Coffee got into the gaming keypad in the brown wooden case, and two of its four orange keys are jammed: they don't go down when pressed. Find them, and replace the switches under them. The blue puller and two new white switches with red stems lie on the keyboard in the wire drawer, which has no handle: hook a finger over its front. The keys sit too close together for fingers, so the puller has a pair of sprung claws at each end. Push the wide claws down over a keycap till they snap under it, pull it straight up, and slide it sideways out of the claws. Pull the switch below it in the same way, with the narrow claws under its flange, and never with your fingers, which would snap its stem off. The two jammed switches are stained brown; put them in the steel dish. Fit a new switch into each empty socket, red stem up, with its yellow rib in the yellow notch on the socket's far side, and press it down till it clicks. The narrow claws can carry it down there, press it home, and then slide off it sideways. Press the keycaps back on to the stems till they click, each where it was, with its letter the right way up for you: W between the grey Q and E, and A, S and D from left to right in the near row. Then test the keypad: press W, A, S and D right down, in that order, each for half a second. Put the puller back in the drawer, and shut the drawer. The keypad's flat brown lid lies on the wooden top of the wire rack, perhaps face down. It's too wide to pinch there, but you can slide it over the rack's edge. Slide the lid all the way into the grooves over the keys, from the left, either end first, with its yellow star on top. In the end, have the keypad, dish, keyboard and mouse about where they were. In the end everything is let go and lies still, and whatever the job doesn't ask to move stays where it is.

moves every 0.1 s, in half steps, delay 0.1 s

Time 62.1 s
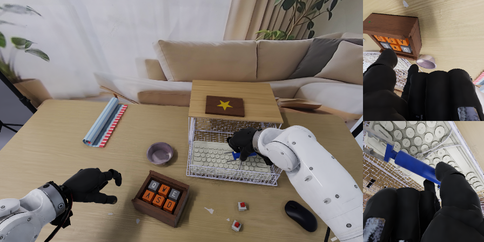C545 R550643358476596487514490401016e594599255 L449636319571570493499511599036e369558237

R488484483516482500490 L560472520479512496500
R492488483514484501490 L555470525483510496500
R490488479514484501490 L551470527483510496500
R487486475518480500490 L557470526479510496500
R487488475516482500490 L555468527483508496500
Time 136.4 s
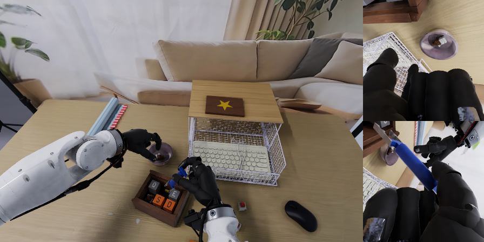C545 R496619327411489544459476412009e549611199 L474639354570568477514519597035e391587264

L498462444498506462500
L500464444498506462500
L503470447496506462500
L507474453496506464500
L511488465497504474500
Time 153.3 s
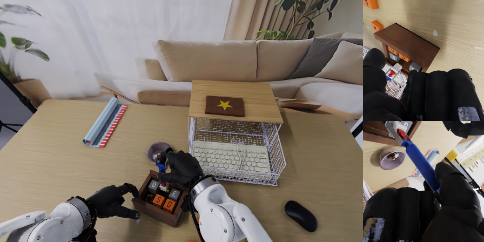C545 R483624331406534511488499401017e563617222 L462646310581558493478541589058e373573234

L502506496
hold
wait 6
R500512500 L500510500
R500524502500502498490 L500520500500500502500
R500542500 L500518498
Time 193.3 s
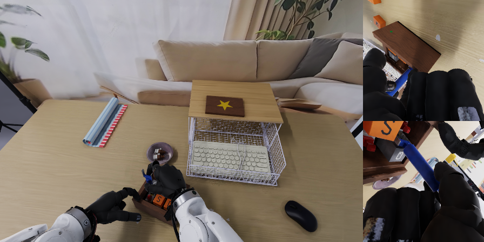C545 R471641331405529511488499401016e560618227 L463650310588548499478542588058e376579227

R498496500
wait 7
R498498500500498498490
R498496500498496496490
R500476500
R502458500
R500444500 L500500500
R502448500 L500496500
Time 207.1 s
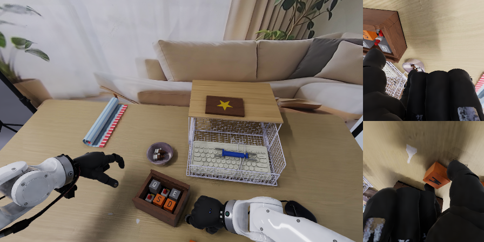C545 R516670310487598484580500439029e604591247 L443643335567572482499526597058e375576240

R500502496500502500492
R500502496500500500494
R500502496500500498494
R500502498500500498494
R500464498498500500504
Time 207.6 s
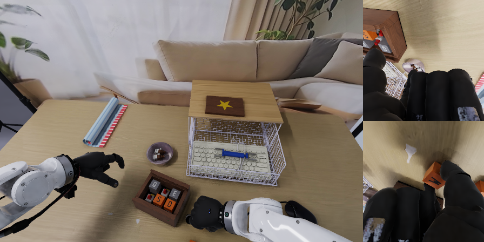C545 R516670310487598484579500439028e605591247 L443643335567572482499526597058e375576240

R500426498
R499438506
R499474506
hold
hold
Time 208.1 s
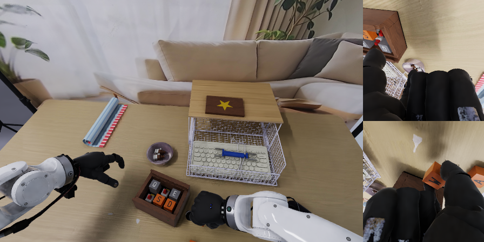C545 R516661309487598483579500439028e606589248 L443643335567572482499526597058e375576240

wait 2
R473468515500496496500
R447438529499490492500
R428434545504488498500
R432456547504490500500
R440474542502490498500
R440480544502490500500
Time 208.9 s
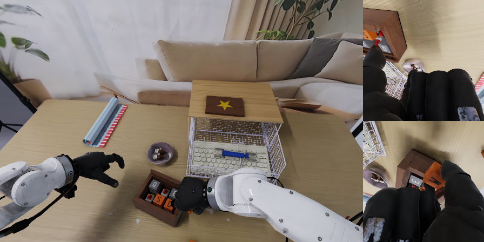C545 R502650317494598482584495446028e597593258 L443643335567572482499526597058e375576240

R443486548500490502500
R448492543500492500500
R465496532
R472500525500494502500
R476506523500492502500
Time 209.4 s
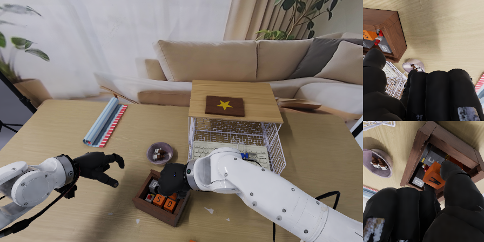C545 R491648326494598482587496452028e587596268 L443643335567572482499526597058e375576240

R476506523500494502500
R480504518500494502500
R483502516
R485502514502498502500
R485502512500496502500
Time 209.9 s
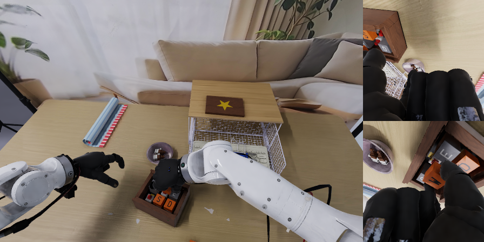C545 R487649330494598482590498456028e582597272 L443643335567572482499526597058e375576240

R487504509
R487502511500498500500
R489502509502496502500
R494500505
Re503492508
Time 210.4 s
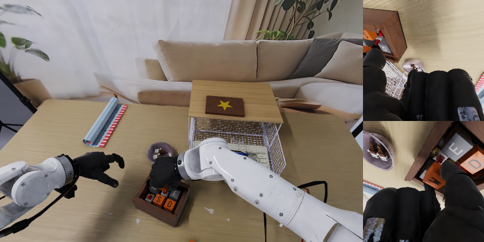C545 R484650332493598482591499458028e579597274 L443643335567572482499526597058e375576240

Re503492508
hold
hold
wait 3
R500510502500502500500
R500520502498506502500
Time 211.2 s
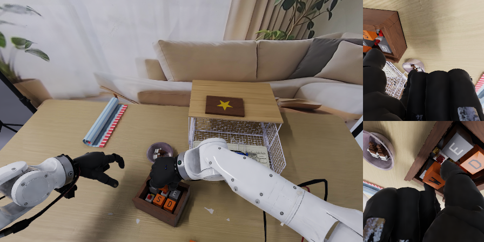C545 R484650332493598482591499458028e580596274 L443643335567572482499526597058e375576240

R502530500
R502534496
R500524496
R500516496
R500508498500500500514
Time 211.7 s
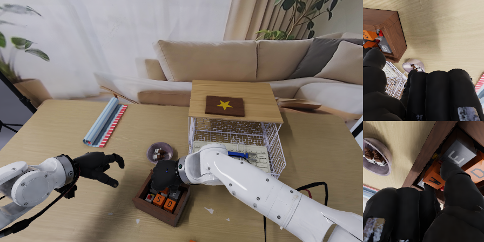C545 R484656333492598482590500456028e579597273 L443643335567572482499526597058e375576240

R500506498500500500507
R500504498
R502504498
R502504498
R500504498
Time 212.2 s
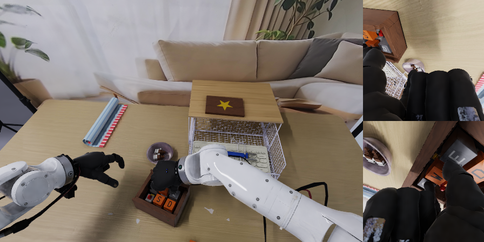C545 R484656333491598482590500456032e579597274 L443643335567572482499526597058e375576240

hold
R500486498
R500468498
R498472496490496505469
R494486497479496510469
R494498499475496513500
R492500497475496513500
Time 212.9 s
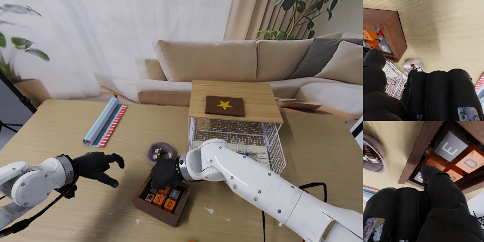C545 R483653330488595471591499459000e579596275 L443643335567572482499526597058e375576240

R498500502486498505500e496486519
R499496506e503486514
R503508506
R502524504
R500526502
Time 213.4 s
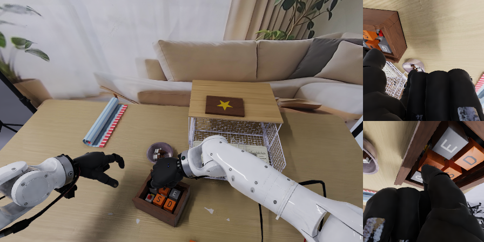C545 R482654330484592463592500460000e577595277 L443643335567572482499526597058e375576240

R498522498
R498518498e501490510
R500518498e503488512
R504512500
R506512499
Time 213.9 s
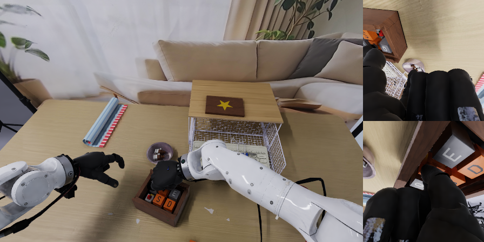C545 R482658330483592463592501460000e576594279 L443643335567572482499526597058e375576240

R506468497
R506426497
R500434504
R499470508
R502496504
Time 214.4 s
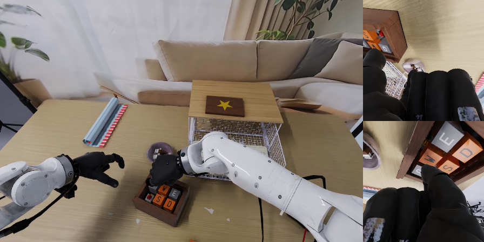C545 R482649330484592463592499460000e579592279 L443643335567572482499526597058e375576240

R500496502
R500496502
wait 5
R516490476500498502500
R531480453502496504500
R537480444502496504500
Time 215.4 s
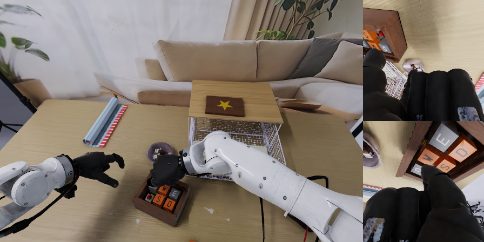C545 R486647326484592464592501461000e584591276 L443643335567572482499526597058e375576240

R534490438502496504540
R536498434502496504540
R537504432502496502527
R536510434504496500508e550482461
R531516433506496499500e546480459
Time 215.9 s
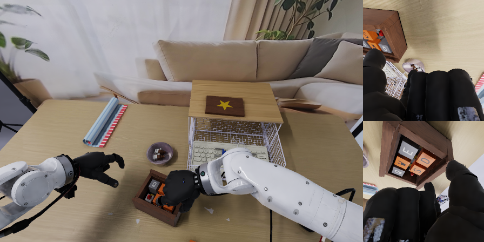C545 R495645312483593467593504464041e597588266 L443643335567572482499526597058e375576240

R533520428506496497500
R531526431506496495500
R530532435508496495500
R526532439506496495500
R517522454
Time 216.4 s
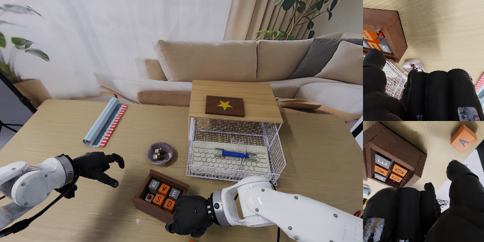C545 R502651298487595473594504466041e605585258 L443643335567572482499526597058e375576240

R513522469504498496500
R512528475506498495500
R509528473504498496500
R508522479504498498500
R506518481
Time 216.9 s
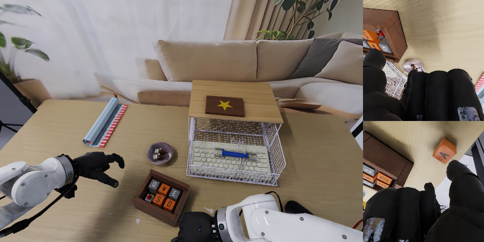C545 R506657292491597477595502468041e608584253 L443643335567572482499526597058e375576240

R506516483502498498500
R507514485
R505514487502500498500
R505514487
R505512485500498498500
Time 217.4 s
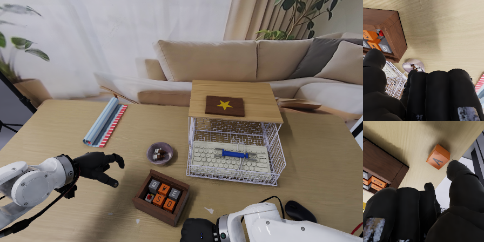C545 R507660290492598480595501468041e609583252 L443643335567572482499526597058e375576240

R503508490
R499504494
R499502494
R500502496
R500502496
R500502496
R500502496
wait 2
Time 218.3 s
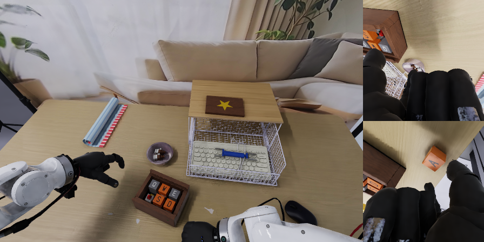C545 R508661288493598480595500469041e608584251 L443643335567572482499526597058e375576240

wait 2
R503518510
R506536521502498498500
R508542517
R503538508
R500526502
R500516500
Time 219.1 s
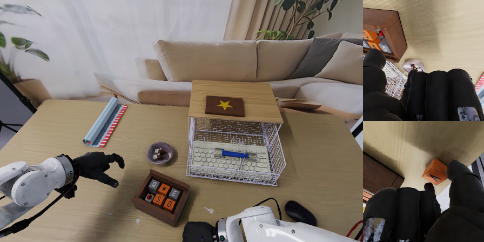C545 R508669291495598480596499470041e606586253 L443643335567572482499526597058e375576240

R498506502500502502476
R500502502500502502476
R500502502500500500492
R502500502500500500494
R502500502500500500494
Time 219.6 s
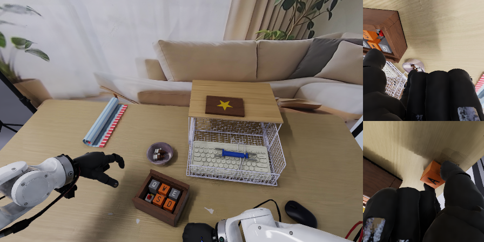C545 R508670290494598480595500470028e606587253 L443643335567572482499526597058e375576240

R502500502500500500494
R502462502500500498504
R502424502
R495438507
R497476506
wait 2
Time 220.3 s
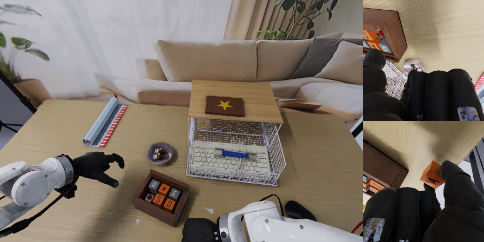C545 R508661291494598480595499470028e608584253 L443643335567572482499526597058e375576240

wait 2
R490464521502506504500
R480432542505510506500
R460426558509510507500
R446436562509510507500
R437452553505508506500
R436466547502504504500
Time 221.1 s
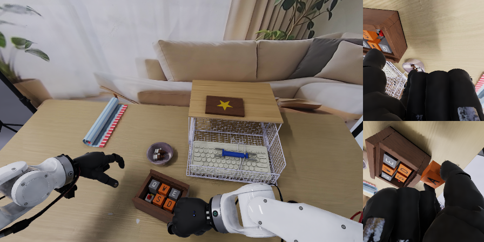C545 R500648301489598484593504463028e605585257 L443643335567572482499526597058e375576240

R446478540502504502500
R446486540
R440492540500504502500
R442494538
R446502542500502500500
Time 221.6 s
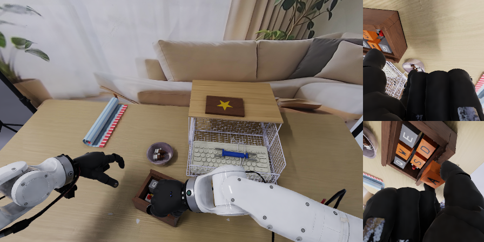C545 R486643311488598485591505460028e594591266 L443643335567572482499526597058e375576240

R448510543498502498500
R451512537
R470508523
R480512520498500498500
R482518520
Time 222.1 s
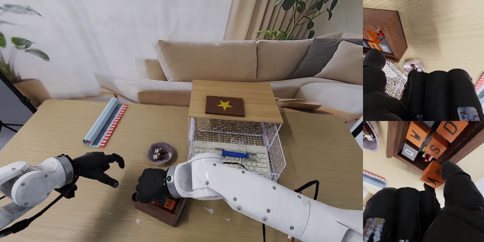C545 R476645319488598484591504459028e583594274 L443643335567572482499526597058e375576240

R482516520498500498500
R485514516
R487510513
R489510509500500498500
R491510509
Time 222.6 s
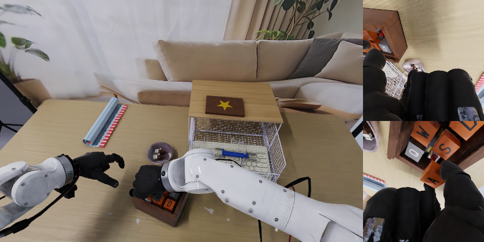C545 R472648324490598482591502458028e578595277 L443643335567572482499526597058e375576240

R491508509498498498500
R491508511
R491506507
R494504503
hold
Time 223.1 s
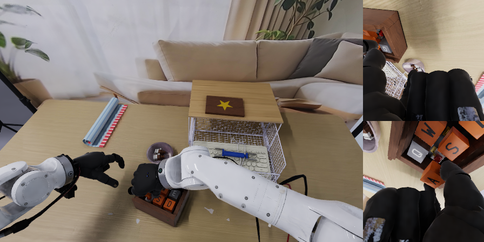C545 R471650326491598481591501459028e575595278 L443643335567572482499526597058e375576240

hold
hold
hold
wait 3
R500512500
R498522502498500502500
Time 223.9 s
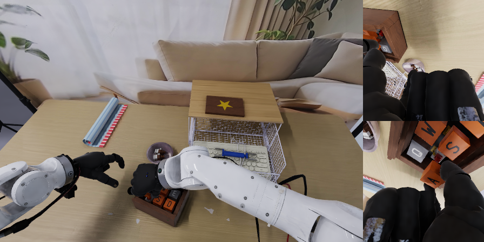C545 R470650326491598481591501459028e574595278 L443643335567572482499526597058e375576240

R500528500
R502528498
R500522498
R500514498
R500506498500500500514
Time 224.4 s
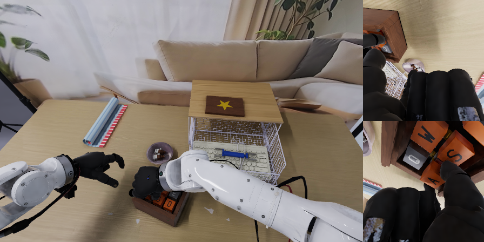C545 R470656326490598481591502459028e573596278 L443643335567572482499526597058e375576240

R500504498500500500507
R500504498
R500504498
hold
hold
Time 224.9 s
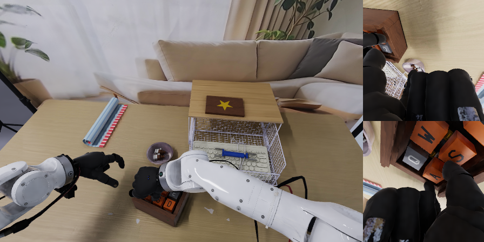C545 R470656326490598481591502460032e573596278 L443643335567572482499526597058e375576240

hold
R502486498
R502468498
R498472498491508509469
R496486502483518516469
R500500500480522518500
R500502498478522518500
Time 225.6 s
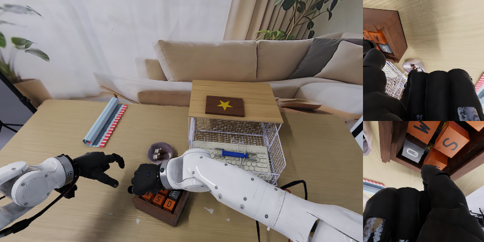C545 R469652325481595474588504452000e574597276 L443643335567572482499526597058e375576240

R500502500478522518500
R498502500480522518500
R502502502487512509500
R504500502496504502500
R502510504
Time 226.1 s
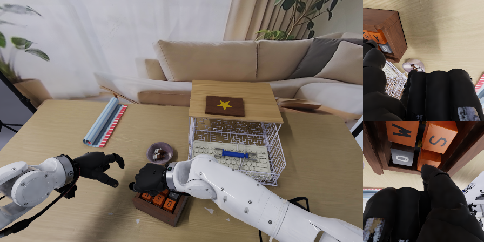C545 R468653325465586464579507439000e575601272 L443643335567572482499526597058e375576240

R502524504
R502528500
R500522498
R500518498
R500518500
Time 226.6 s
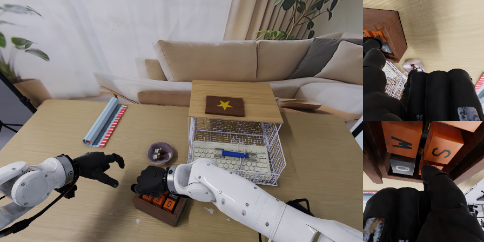C545 R468657325464586465579507439000e574601271 L443643335567572482499526597058e375576240

R502514498
R506514497
R508470495
R508428495
R500434504
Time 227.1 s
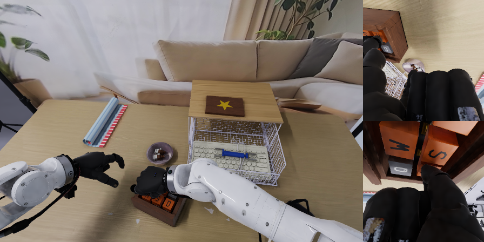C545 R468655324465586463579506439000e574601271 L443643335567572482499526597058e375576240

R499468508
R504496504
R502496504
R502498502
R502496502
R502496502
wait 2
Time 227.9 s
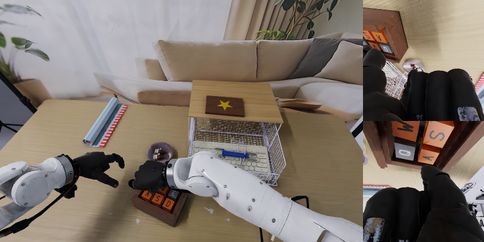C545 R468648325465586464579507439000e577600271 L443643335567572482499526597058e375576240

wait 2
R520492500496512504500 L519498492495508513533
R542484498495526509500 L540494482488516525533
R558494492493532511540 L560480480489520527515
R559502486491534515540 L560476482491520527500
R565508485491534515540 L562476480490520525500
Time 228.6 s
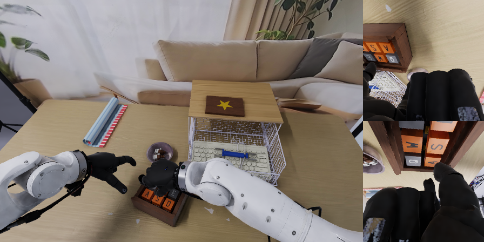C545 R477646325453583469565509425024e584600264 L449643330551580469503534594090e377578245

R571510485491534513540 L562478480488520525500
R545508489495522507540 L541484490493514515500
R545510489495518507526 L539484492495512513500
R557506490495524513511 L539490484492514521500
R557514490495522507500 L541488486494512517500
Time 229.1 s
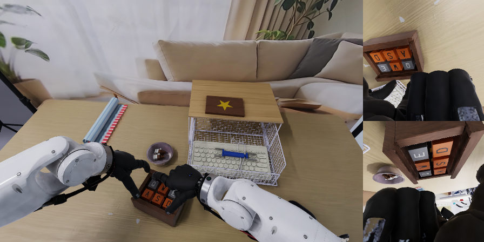C545 R491647324438576479544511411088e595599251 L460640326529585456508544590090e384583257

R555514488495522507500 L535488488494512517500
R561508492495526511500 L535492486492514521500
R559514490495522509500 L533492491494514517500
R559514488495522509500 L527502493494512517500
R565514489493526509500 L521510494492512519500
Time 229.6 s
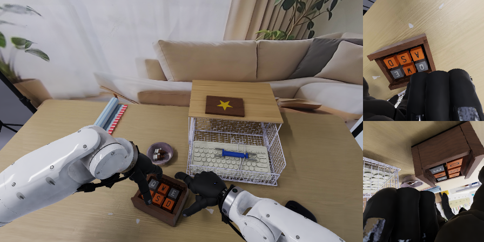C545 R506649323429570490523510403089e603595241 L469638322510585448510551585090e393585269

R559516490493524507500 L521510494493512515500
R557514490495524509500 L510504499497506508500
R565514491495528511500
R555516490495522507500
R553516491495522509500 Le493482509
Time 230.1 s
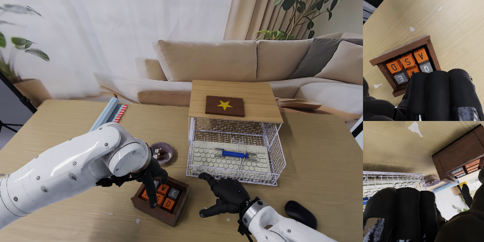C545 R522652322423563504499506400090e608590232 L472639321500583444511556582090e399585275

R559514492493528511500 Le493480511
R550516493495522507500 L496500504
R540514494495520507500e499498472
R538512496495522509500
R536512494495522507500
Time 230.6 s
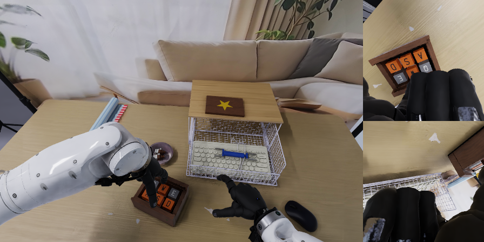C545 R534654321420557518478500402090e610587226 L472639321499583444511555583090e398583276

R524510496496514504500
R516508498498510504500 Le493482507
R516508500498510504500 Le493480507
R516510500498510504500 L496500502
R514510501498510504500
